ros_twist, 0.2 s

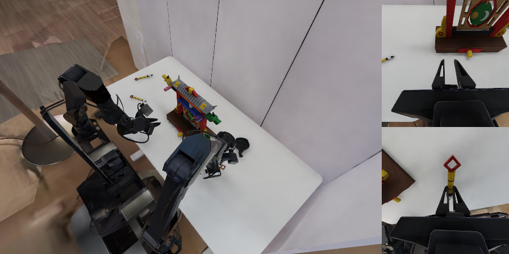R 324 -260 64, 7 5 -100, -50 -86 -8, 11. L 283 81 99, 85 1 -53, 1 -100 -1, 25. Camera 30 -471 900, 37 43 -82, 76 -65 0

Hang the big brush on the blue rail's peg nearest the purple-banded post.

right_twist: {linear: {x: 0.007, y: 0.100, z: 0.034}, angular: {x: -0.19, y: -0.61, z: 0.21}}
right_gripper: {position: 0.000}
left_twist: {linear: {x: 0.064, y: 0.037, z: 0.062}, angular: {x: 0.00, y: 0.00, z: 0.00}}
left_gripper: {position: 0.025}
